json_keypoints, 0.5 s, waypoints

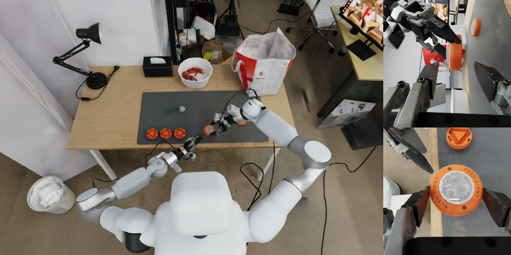R 548 -97 109, 6 64 -77, 99 -10 -1, 67. L 510 -45 110, 61 -79 0, 0 0 -100, 49. Camera -110 22 1262, 51 -1 -86, -4 -100 -1
{"right": {"points": [541.1, -174.0, 201.1, 504.9, -93.0, 109.3, 591.9, -101.7, 108.9]}, "left": {"points": [436.4, 50.1, 109.9, 509.8, -45.0, 75.8, 509.6, -44.9, 144.5]}}

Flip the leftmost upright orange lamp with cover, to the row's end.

{"right": {"points": [541.0, -174.0, 201.3, 510.2, -93.5, 109.5, 586.6, -101.2, 109.2]}, "left": {"points": [462.1, 18.3, 113.1, 535.5, -76.7, 95.2, 535.3, -76.6, 132.0]}}
